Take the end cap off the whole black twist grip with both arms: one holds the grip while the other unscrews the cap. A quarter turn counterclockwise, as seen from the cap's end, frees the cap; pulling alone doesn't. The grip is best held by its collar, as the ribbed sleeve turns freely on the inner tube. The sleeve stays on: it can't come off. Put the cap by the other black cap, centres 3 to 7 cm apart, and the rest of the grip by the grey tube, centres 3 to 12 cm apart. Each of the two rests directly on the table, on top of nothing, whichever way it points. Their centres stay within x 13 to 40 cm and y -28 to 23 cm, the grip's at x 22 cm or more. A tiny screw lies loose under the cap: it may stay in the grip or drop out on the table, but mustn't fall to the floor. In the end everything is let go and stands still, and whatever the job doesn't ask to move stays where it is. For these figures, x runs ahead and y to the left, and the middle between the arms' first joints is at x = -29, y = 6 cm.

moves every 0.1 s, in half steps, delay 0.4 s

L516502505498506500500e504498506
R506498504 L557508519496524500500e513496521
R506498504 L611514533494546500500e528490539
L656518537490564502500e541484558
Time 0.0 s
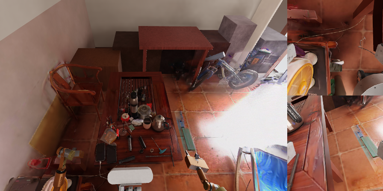C545 R604795374496539592595531491084e605782223 L371794361497597526600502506084e367787289

L685518531488578503500e551476570
L697516519488584505500e558468577
L690516503488584509500e560464577
L673516488487580511500e561460573
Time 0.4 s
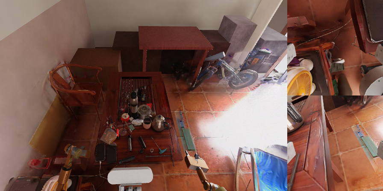C545 R604795374496539592594531491084e605782223 L389796365502597522598503480084e372786294

L643516481489570512500e555460563
L609514479489558512500e548462552
L573512481491542512500e538470540
L541506490498522508500e521482523
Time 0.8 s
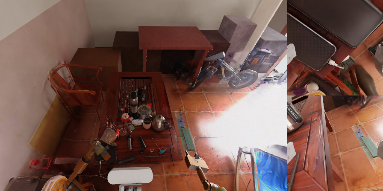C545 R604795374496539592595531491084e605782223 L430800368507599509566502425084e383779309

L512502499500506502500e508494508
hold
hold
hold
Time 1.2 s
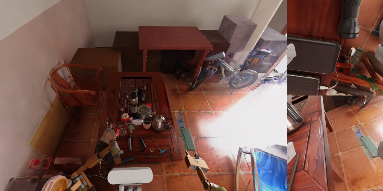C545 R604795374496539592595531491084e605782223 L452803363500600501532501405084e393772319

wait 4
L504510496500500500467
L508520490500500500467
L508522490498498500486
L508520492
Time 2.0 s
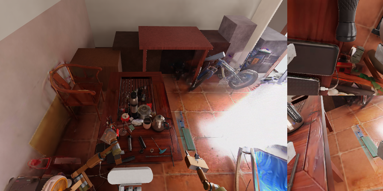C545 R604795374496539592595531491084e605782223 L453803363500600501531501405084e394772320

L508518492
L506516492
L506514492500498500500
L504510494
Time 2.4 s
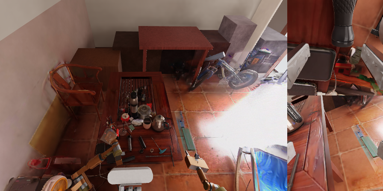C545 R604795374496539592595531491084e605782223 L454807362500600500531500405053e394773318

L502510498
L502512500
L500512500
L500512498
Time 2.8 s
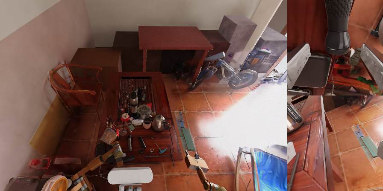C545 R604795374496539592595531491084e605782223 L456810360500600500532500405052e394774316

L500510498
L500508500
L500508500
L500508500
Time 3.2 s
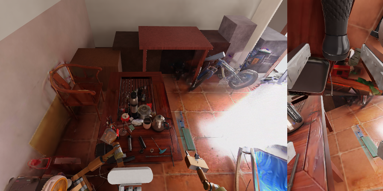C545 R604795374496539592595531491084e605782223 L456812360500600500532500405052e394775316

L500506500
L500504500
L500504500
L500506500
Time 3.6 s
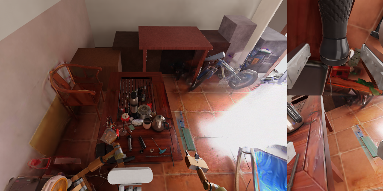C545 R604795374496539592595531491084e605782223 L456814360500600500532500405052e394775315

L500506500
L500504500
L500504500
L500506500
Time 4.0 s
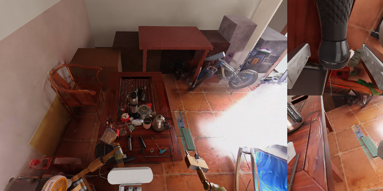C545 R604795374496539592595531491084e605782223 L457815360500600500532500405052e394776315

L500504500
L500504500
L500506500
L500506500
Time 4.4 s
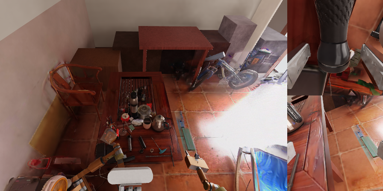C545 R604795374496539592595531491084e605782223 L457816360500600500532500405052e394776314

hold
hold
hold
hold
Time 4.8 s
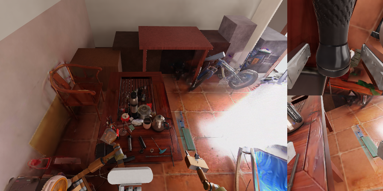C545 R604795374496539592595531491084e605782223 L457817360500600500532500405052e394776314

L500500500500500500460
L500500500500498500460
L500500500500500500468
L500500500500500500470
L500500498500500500470
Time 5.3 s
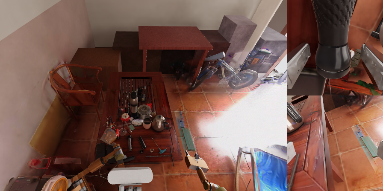C545 R604795374496539592595531491084e605782223 L457817360500600500532500405042e394776314

L500500500500500500470
L502484502500512492490
L502470502499524482490
L502468508497526480490
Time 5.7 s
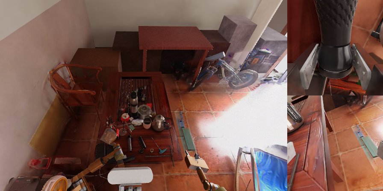C545 R604795374496539592595531491084e605782223 L457817360500600500532500405031e393776314

L503466516497526480490
L509466530499528480490
L512468541499528480490
L514468545499526480490
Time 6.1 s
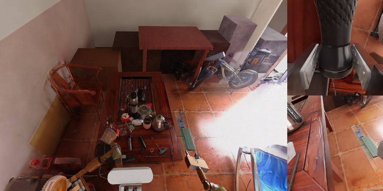C545 R604795374496539592595531491084e605782223 L457814360508600498521497402031e390776315

L514468547499526480490
L514468549497528480490
L514468549497528480490
L514466549499526478490
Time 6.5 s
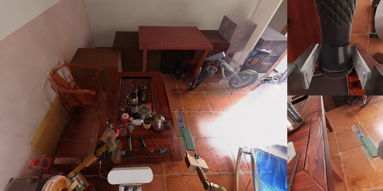C545 R604795374496539592595531491084e605782223 L459807366523597493498494400031e386772320

L514468547499526480490
L512468547497526480490
L514466547497526480490
L514468547497526480490
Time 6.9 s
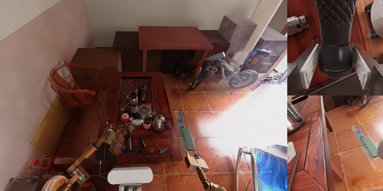C545 R604795374496539592595531491084e605782223 L462801376536592485476494403031e386765328

L514468545497526480490
L507482526498512490490
L502494506
hold
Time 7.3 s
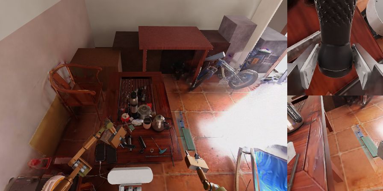C545 R604795374496539592595531491084e605782223 L464794386545586475455497411032e388756336

hold
hold
hold
R486502505500498502500e496504506
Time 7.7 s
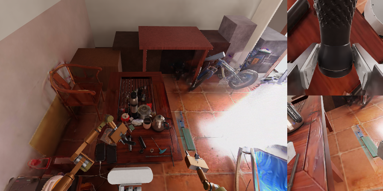C545 R604795374496539592595531491084e605782223 L466790391549582471448500415032e392750341

R447504518496492508500e487514525
R396502533493482516500e475526553
R352494543491474520500e464534576
R314482545487468521500e455536600
R288464542487460521500e448534620
R274448529489454518500e442526627
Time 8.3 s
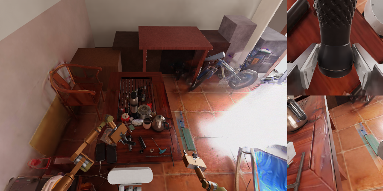C545 R597796376490541591594535494084e603784228 L466790391549582471448500415032e392750341

R277434511487452511500e438516635
R288422496490450506500e437506641
R311416483494452500500e440494635
R341424468494458494500e444484623
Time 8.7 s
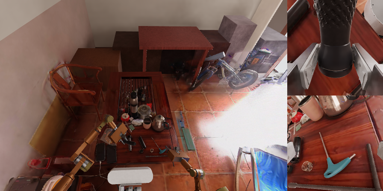C545 R555792384460546580586549515084e594791249 L466790391549582471448500415032e392750341

R376432464496462490500e449478608
R407442468501470488500e458476592
R437460473500478490500e471480565
R467474486500488494500e480486541
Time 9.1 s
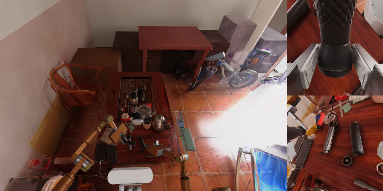C545 R512777381434550556575553540084e581792277 L466790391549582471448500415032e392750341

R488492495e493494514
hold
hold
hold
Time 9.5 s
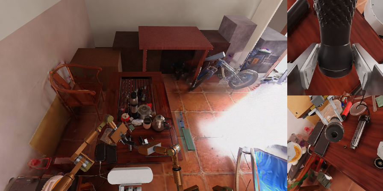C545 R494766375428556542569549554084e573788294 L466790391549582471448500415032e392750341

hold
R488510509500500500466
R477518517500500500466
R479518517500500500485
R483516513
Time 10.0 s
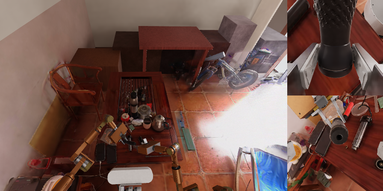C545 R493766375428556541569548555084e572787296 L466790391549582471448500415032e392750341

R485512511
R490510508
R492508506
R492506506
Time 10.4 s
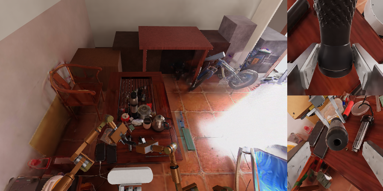C545 R489770378428557541569548554052e571787295 L466790391549582471448500415032e392750341

R494506506
R494504504
R494504504
R494504504
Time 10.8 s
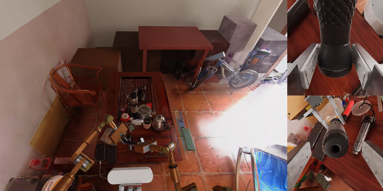C545 R487772379428557541569548554051e571787295 L466790391549582471448500415032e392750341

R496504502
hold
hold
hold
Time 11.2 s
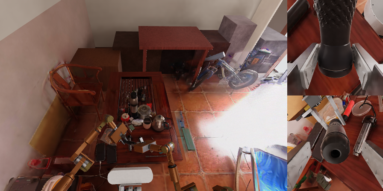C545 R486773380428557541569548554051e570787296 L466790391549582471448500415032e392750341

hold
R502496500500500500460
R504494498500500500460
R502496498500500500469
R500500498500500500472
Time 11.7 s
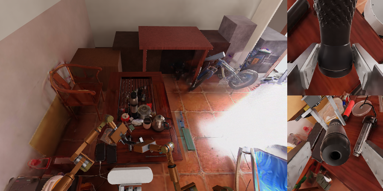C545 R486773381428556541569548554051e570787296 L466790391549582471448500415032e392750341

R500500500521484489472
R500500500541468476472
R502500500558454467490
R502500502568446459490e558496545
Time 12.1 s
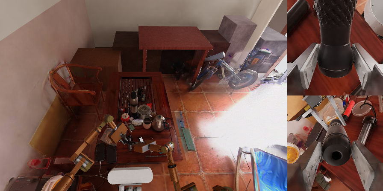C545 R486772380428557541569548554029e571787297 L466790391549582470448500414032e392750341

R504500502572444457490e550492540
R504498500572444457490
R504500500570446459490
R502500500570444459490e546484540
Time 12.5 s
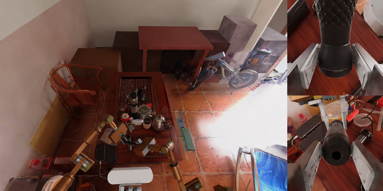C545 R486772380428556541555511583029e581787303 L466790391549582470448500415032e392750341

R504498502568446459490e531486529
R502498502566450461490
R508494498537472480490
R518488495506496496490e485512477
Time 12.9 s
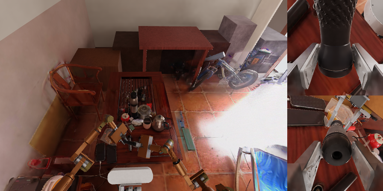C545 R486772380428557541516457589029e592784313 L466790391549582470448500415032e392750341

R523484489e468522460
R521482481
R512488491
R504498498e492504492
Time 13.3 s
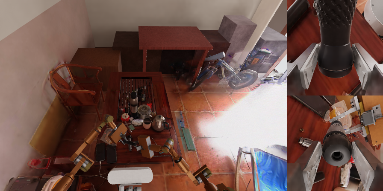C545 R487771379429557541474425560029e599781319 L466791391549582471449500414032e391750341

Re490504492
hold
hold
hold
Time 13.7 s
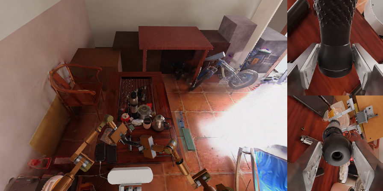C545 R490767377428556541475424560029e596783315 L466790391549582470448500415032e391750341

R502512498496502496490 L496508506506508502490
R506524496492502490490 L491514512510516506490
R506528496490504490490e461508482 L491516512510516508490
R504522496492504492490e453512470 L494514510510514506490
R500520492492502492490 L492516510510514506490
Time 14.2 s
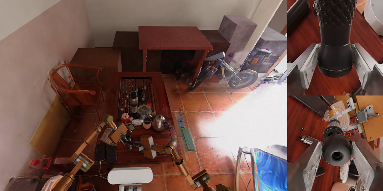C545 R491768377429557541475425561029e595784313 L466791391548582470447501415032e392750341

R502526494490502490490 L491516512510516506490
R506528496490504490490e463504482 L491516512510516506490
R504522496492504492490e457506474 L494514510508514506490
R500522496492504494490 L491514512510514506490
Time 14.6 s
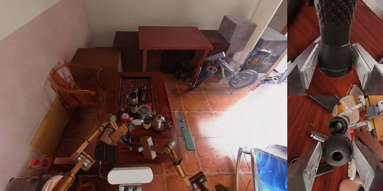C545 R492773376434565539471431566029e588785311 L464794393541587471437504422032e394747343

R500528496492504490490 L491516512512516507490
R500528498493504488490e463498488 L491518512510516506490
R500522498492504492490e457500482 L491514512508514504490
R498522498490504494490 L492512510508514504490
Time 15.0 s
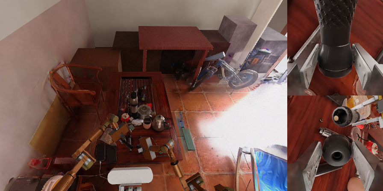C545 R493779376440572536468437571029e582785308 L462798396533591473428505430032e396745344

R498526498490504490490 L492514510510514506490
R498528498491504488490 L494516510510514506490
R498528498492502490490e461496486 L493516512510514506490
R500526500492504490490e457496480 L492514510508514506490
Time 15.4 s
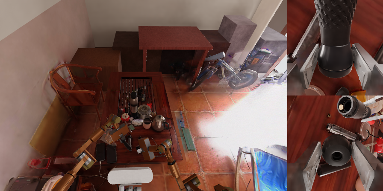C545 R493784375447578534466444575029e576785307 L460801398526594476421507440032e397744344

R498526500490506490490 L492512508508512506490
R496526498490504490490 L494512508508512504490
R498528498490504490490 L494514508508512504490
R500526500490504490490e472492495 L494512508508512504490
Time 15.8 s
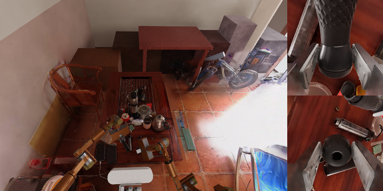C545 R493790376455584530463452579029e571783307 L459804400519596480414507449032e399743345

R500526500492504490490e470492493 L496512508508512504490
R496526498492504490490 L496514506508512506490
R498528498490504490490 L496514506508512506490
R500526498490504492490 L496512506506510504490
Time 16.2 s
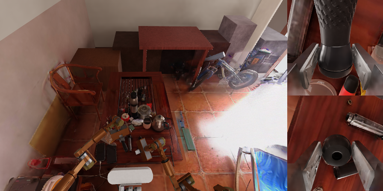C545 R493797375464590525462461584029e566782307 L457807402514598485410506458032e399743344

R500524498492504492490 L496510504506510504490
R498516498494502494490 L498508502504508502490
R498514498496500496490 L498510502504508502490
R498516498496502496490 L498510504506508504490
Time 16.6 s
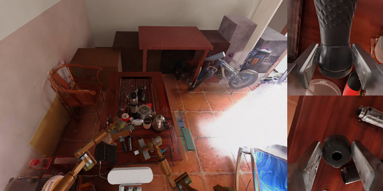C545 R493803375472594520462470588029e561780306 L456809404509599489406505466032e400744344

R498516498496502496490 L498510502506508504490
R498516500496500496490 L498508502506508502490
R500514500496500496490 L498508502504506502490
R498512498496502496490 L498508500504506502490
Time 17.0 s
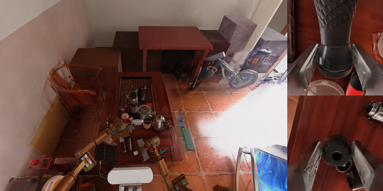C545 R493807375476596517463475589029e555779304 L456811404506600492404504473032e400745343

R498510498 L498506502504506502490
R500510498498500498490e494498496 L498506502502506502490
R500510498 L498506502502504502490
R500506500498502498490 L500504500502504502490
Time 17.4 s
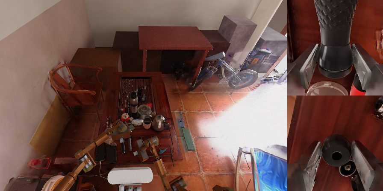C545 R493810375479597514463479590029e551778302 L456813404504600496403503478032e400746343

R500506500 L500504500
R498506498 L500506502
R500508498e518506511 L498506502502502502490
R500506500e519506513 L498504500
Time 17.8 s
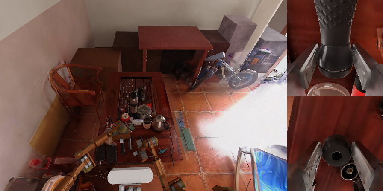C545 R493812375481597513463481591029e549777300 L455814405502600498402502482032e400746342

R500506500 L498504500
R500506500 L500504500
R500504500 L500504500502502500490
R500504498e514504509
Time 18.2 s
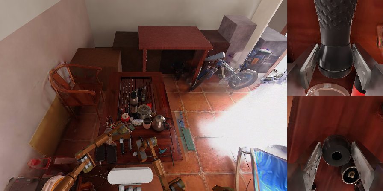C545 R493813375482597513463481591029e548777300 L455815405501600499401500483032e400747342

R500504498e516504511 L498504500
R500506500 L500504502
R500506500 L500504500500502500490
R500504500 L500504500
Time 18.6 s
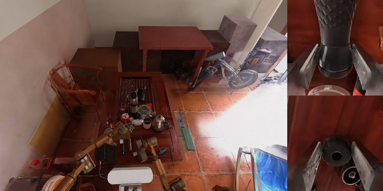C545 R493814375482597513463481591029e549777301 L455816405501600499401501484032e400747342

R500504500 L498504500502502502490
R500506500 L498504500
Re510502506
Re510502508
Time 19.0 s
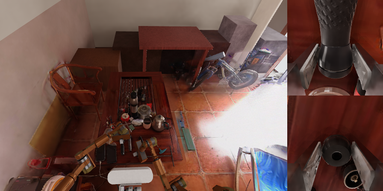C545 R493815375482598513463481591029e551778302 L455817405501600500401501485032e400747342

hold
hold
hold
R500500500500500500514 L500500502500500500516
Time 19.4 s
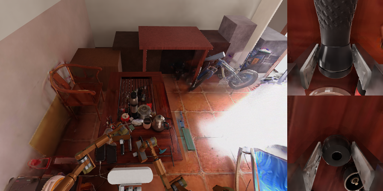C545 R493816375482597513463481591029e552778302 L455817405500600500401500486032e400748341

R500500500500500500514 L500500500500500500516
R500500498500500500508 L500500500500500500511
hold
hold
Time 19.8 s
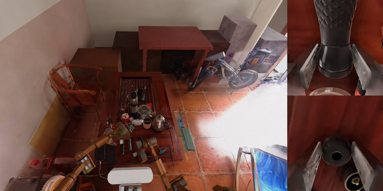C545 R493816375482597513463481591032e553778302 L455817405500600501401500486034e400748341

hold
R514456493500502502500 L498458498
R529412483502506506500 L494414496
R545406474505516516500 L477406489
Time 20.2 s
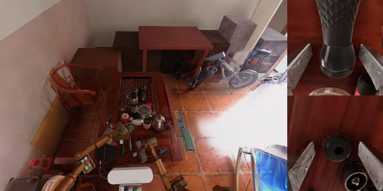C545 R493816375482597513463481591043e553778302 L455817405500600501401500486048e399747342

R559414471507524524500e539526476 L461412480
R537454482503514514500e530518491 L477452487
R510490496 L494488498
hold
